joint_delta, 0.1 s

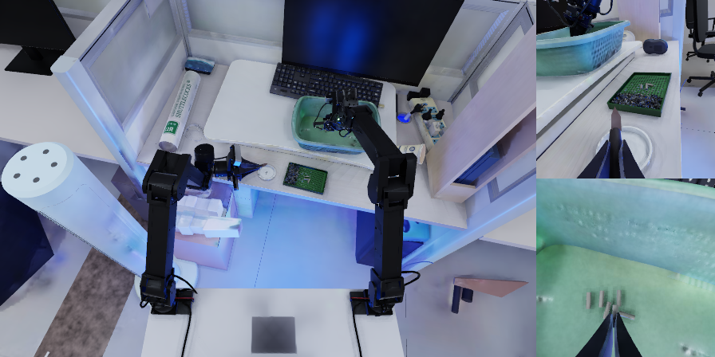R joints 8 130 115 -35 1 1, 590 -216 46, 59 7 -81, 12 -99 0, 4. L joints -9 134 66 52 71 22, 435 56 -8, 14 -99 -9, -99 -13 -7, 11. Camera -134 29 873, 51 -2 -86, 0 -100 2

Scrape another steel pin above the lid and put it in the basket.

R489515513493494497496 L500500500500500500489
